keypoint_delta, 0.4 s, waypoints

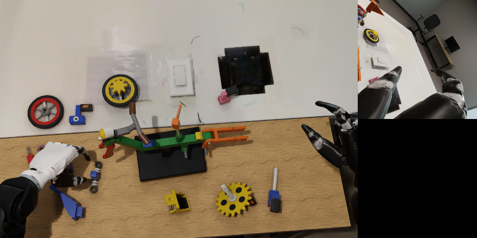R 254 792 305, -75 14 64, 30 -79 53, 47, tips 17 81 171, 14 142 190, 6 91 124, -8 97 116, -31 110 118. L -225 1047 267, 48 88 -5, 14 -1 99, 40, tips -12 91 164, -12 153 170, -3 110 116, 11 112 111, 35 114 109. Camera 1118, 0 94 35, 100 0 0

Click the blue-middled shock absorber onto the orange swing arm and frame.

R499500499498506496502495503t500501500i500500500 L516531494500499506500499497t500500500i500500500
